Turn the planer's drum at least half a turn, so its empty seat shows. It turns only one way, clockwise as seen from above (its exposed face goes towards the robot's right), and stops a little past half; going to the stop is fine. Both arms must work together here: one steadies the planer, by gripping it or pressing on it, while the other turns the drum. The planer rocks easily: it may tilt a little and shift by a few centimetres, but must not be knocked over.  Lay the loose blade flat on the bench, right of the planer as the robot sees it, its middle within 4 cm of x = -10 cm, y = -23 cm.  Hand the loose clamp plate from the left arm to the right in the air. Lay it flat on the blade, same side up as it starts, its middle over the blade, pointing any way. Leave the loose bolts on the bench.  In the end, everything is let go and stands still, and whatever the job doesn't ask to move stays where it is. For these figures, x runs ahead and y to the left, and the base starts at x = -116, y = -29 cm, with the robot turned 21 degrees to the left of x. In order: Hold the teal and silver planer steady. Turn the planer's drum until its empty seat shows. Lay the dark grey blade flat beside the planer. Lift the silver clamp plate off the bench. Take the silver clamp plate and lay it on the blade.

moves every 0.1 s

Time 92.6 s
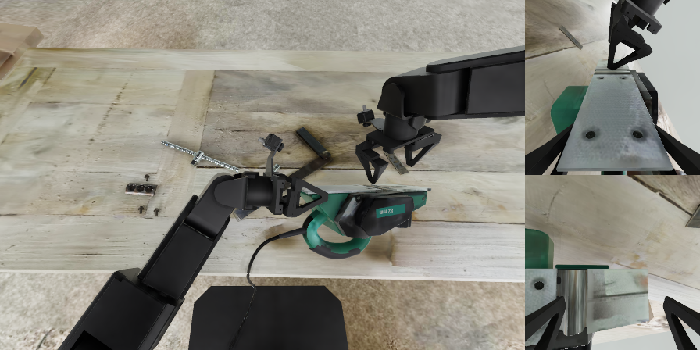C560 R571609314517591463591500541099e612517297 L529604300597523507523421444074e435607235

R495499501 L499503500
R496498503 L499503500
R496498504 L499503500
R496498504 L498503500
R496498504 L498503500
R496498504 L498503500
R496498504 L499503500
R497498504 L499503500
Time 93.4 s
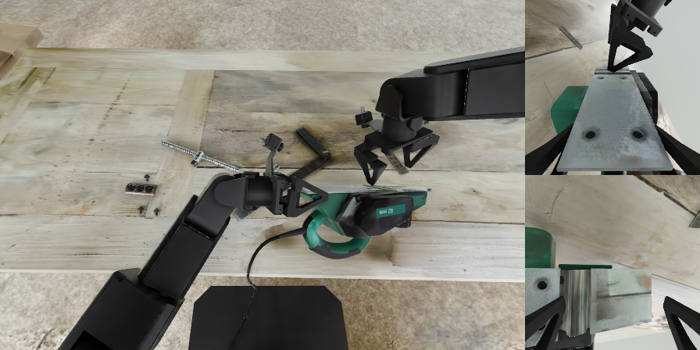C560 R570610313517591463591500542099e612517297 L529604300597523507523421444074e435607235

R498498504 L499503500
R499498503 L498503500
R500498503 L498503500
R500499502 L498503500
R500499502 L499503500
R500499502 L499503500
R500499502 L499503500
R500499502 L498503500
L498503500
R501500498501499501500 L499503500
R503501495 L499503500
R504502492 L499503500
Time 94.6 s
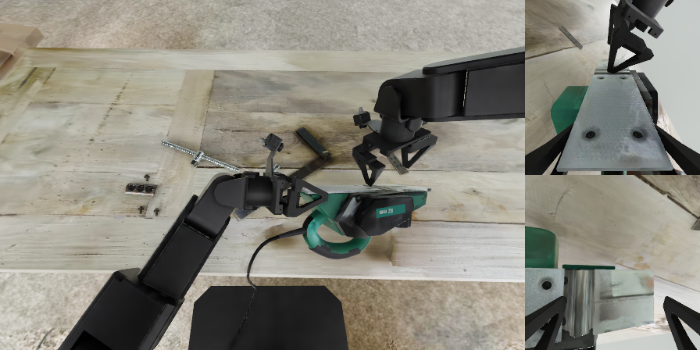C560 R569610312517592464590500543099e612517298 L529604300597523507523421444074e435607235

R506504492 L498503500
R506504493 L498503500
R507505491 L498503500
R507507488 L499503500
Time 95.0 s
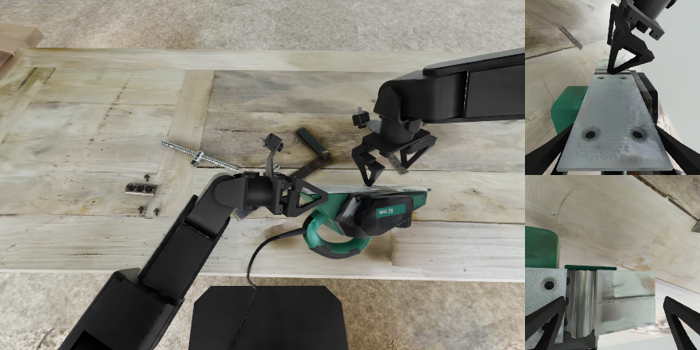C560 R568610313517593466590500544099e612517297 L529604300597523507523421444074e435607235

R508508486 L499503500
R510509485 L498503500
R512511484497501499500 L498503500
R515512484496501499500 L499503500
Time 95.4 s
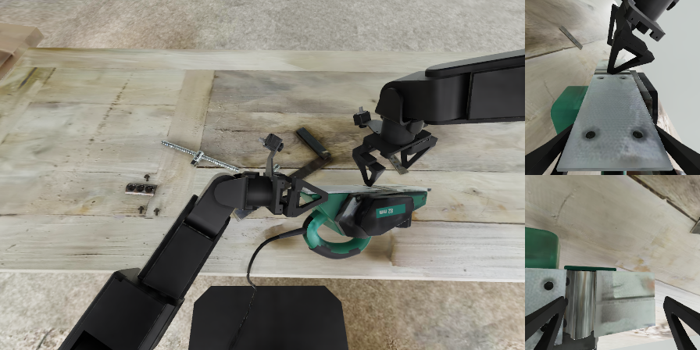C560 R569610312516593467590500544099e613517297 L529604300597523507523421444074e435607235

R517512483496501499500 L499503500
R516509487497501499500 L499503500
R517508489497501499500 L498503500
R520509489498502498500e513509489 L498503500
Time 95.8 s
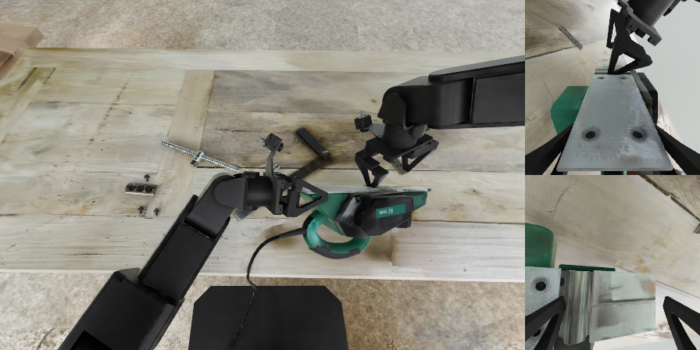C560 R570611311516593468589501546099e614518296 L529604300597523507523421444074e435607235

R522510488497503497500e514509488 L499503500
R522512485496504498500 L499503500
R522513483496503498500 L498503500
R522515481496503497500 L498503500
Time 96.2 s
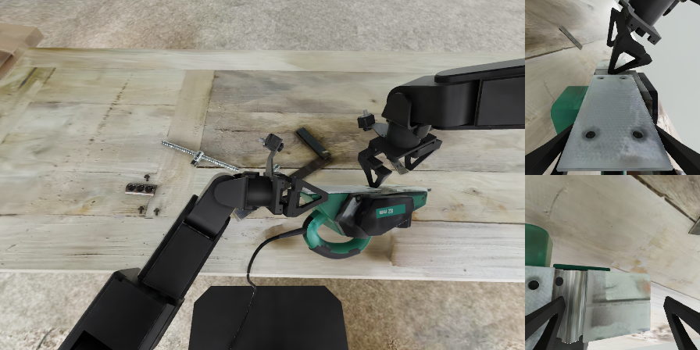C560 R572611312515594469589501546100e616519294 L529604300597523507523421444074e435607235

R522516479495503497500 L499503500
R520516479495503497500 L499503500
R518516479495503497500 L498503500
R516515479494502497500 L498503500
